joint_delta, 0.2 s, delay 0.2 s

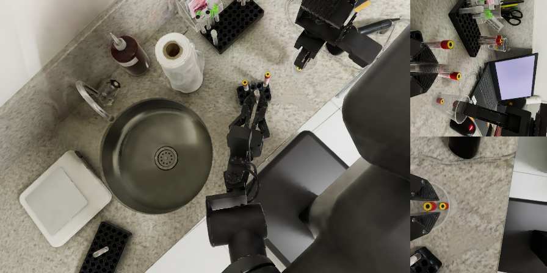R joints -73 -60 103 -119 42 -32 64, 269 -195 78, 1 1 -100, -17 98 0, 16. L joints 27 25 -24 -116 3 6 -24, 276 -33 91, 51 -79 -34, -82 -57 11, 12. Camera 139 145 873, 20 -1 -98, -67 -73 -13

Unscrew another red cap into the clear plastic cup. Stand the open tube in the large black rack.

R488493495487476493517511 L500500500500500500500488
